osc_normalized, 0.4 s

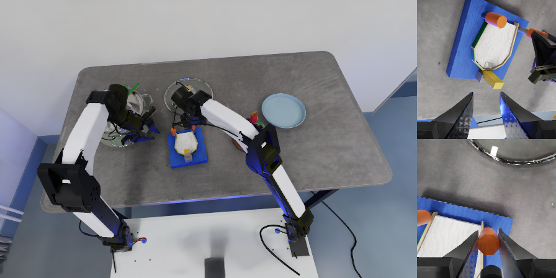R 416 41 95, 32 10 -94, 33 -95 1, 18. L 327 174 177, 4 -52 -85, 44 -76 49, 26. Camera -118 -3 891, 50 -2 -87, -7 -100 -2

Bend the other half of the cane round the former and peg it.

[0.002, -0.006, -0.067, 0.007, 0.003, -0.002, 1.00, 0.000, 0.000, 0.000, 0.000, 0.000, 0.000, 0.42]
